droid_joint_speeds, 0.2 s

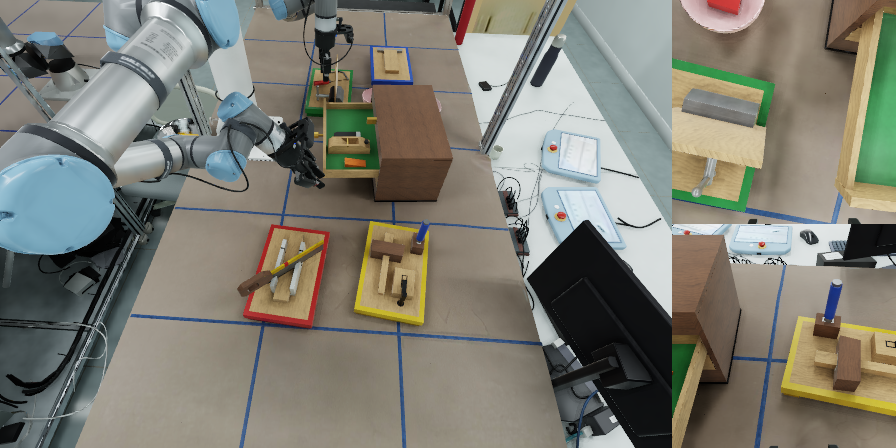R joints 20 -132 143 -45 67 71, 344 -471 276, 62 4 -79, 7 -100 0, 37. L joints -27 -127 -124 -67 -112 -84, 314 112 233, -2 -8 -100, 22 -97 7, 64. Camera 415 -1131 1006, -2 57 -82, 100 5 1

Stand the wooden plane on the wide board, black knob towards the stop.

[0.00, 0.00, 0.00, 0.00, 0.00, 0.00, 0.59, 0.09, -0.68, 0.85, -0.15, 0.18, 0.11, 0.27]
